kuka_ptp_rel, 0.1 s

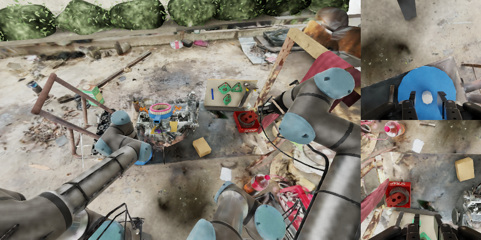R joints 45 -127 111 -96 -70 -42, 375 -362 418, 48 0 -88, -2 100 0, 25. L joints 66 -93 128 -125 -90 -4, 416 262 104, 0 0 -100, 34 94 0, 36. Camera -43 26 924, 63 -4 -77, -8 -100 -2

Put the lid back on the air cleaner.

R: GRIP(24.7)
L: PTP_REL {A1 0.08, A2 0.72, A3 -0.05, A4 -0.66, A5 0.00, A6 0.09}
L: GRIP(43.9)
